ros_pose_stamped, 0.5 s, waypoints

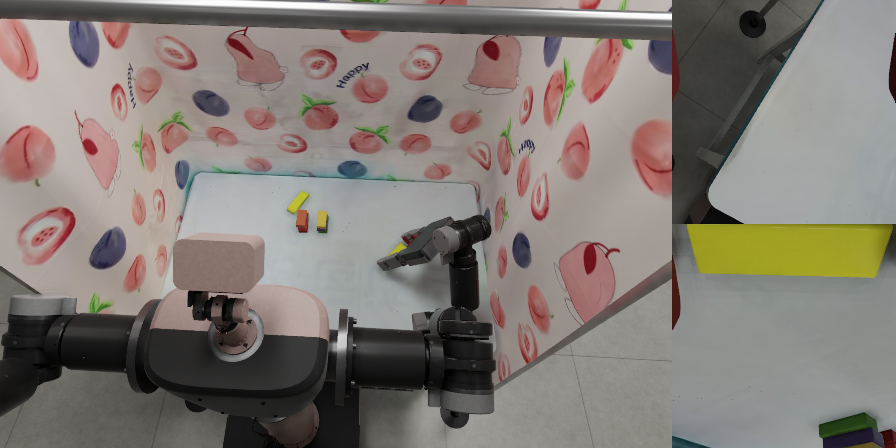R 446 -322 29, 31 36 -88, -76 65 0, 106. L 262 479 362, 58 -5 -82, 46 -80 38, 106. Camera -209 -175 1231, 53 3 -85, 6 -100 0
right_pose: {position: {x: 0.4456, y: -0.3218, z: 0.0290}, orientation: {x: -0.406, y: 0.881, z: 0.102, w: 0.220}}
right_gripper: {position: 0.1060}
left_pose: {position: {x: 0.2625, y: 0.4793, z: 0.3620}, orientation: {x: 0.907, y: 0.291, z: 0.280, w: 0.117}}
left_gripper: {position: 0.1060}

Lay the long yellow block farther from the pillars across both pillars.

right_pose: {position: {x: 0.4463, y: -0.3186, z: 0.0229}, orientation: {x: -0.407, y: 0.881, z: 0.103, w: 0.218}}
right_gripper: {position: 0.1057}
